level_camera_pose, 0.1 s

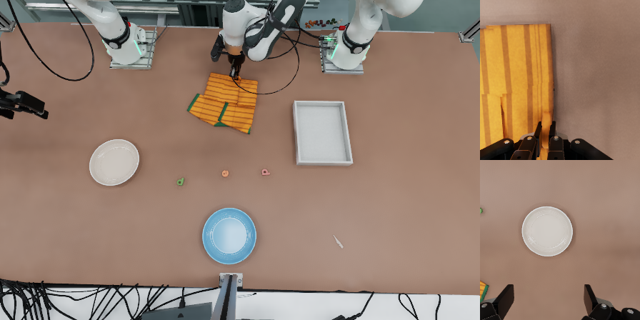R -535 534 299, -1 99 10, -100 -1 0, 84. L -9 906 717, -1 100 0, 29 0 96, 12. Camera 930, 1 95 32, 100 -1 0
R366634325499599510400499500084 L498726429499600500529500596012

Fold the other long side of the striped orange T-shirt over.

R380643339499600508400499503079 L497707422500600500529500596000
